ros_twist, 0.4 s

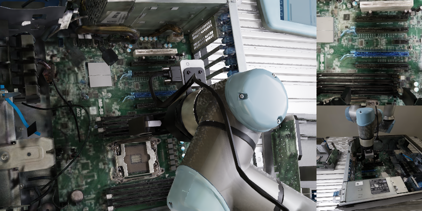R 395 -67 33, 0 6 -100, 6 -100 -6, 86. Camera 320 195 745, 15 -34 -93, -6 -94 34

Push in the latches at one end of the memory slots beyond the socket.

twist: {linear: {x: 0.000, y: -0.007, z: 0.002}, angular: {x: 0.00, y: 0.00, z: 0.00}}
gripper: {position: 0.087}
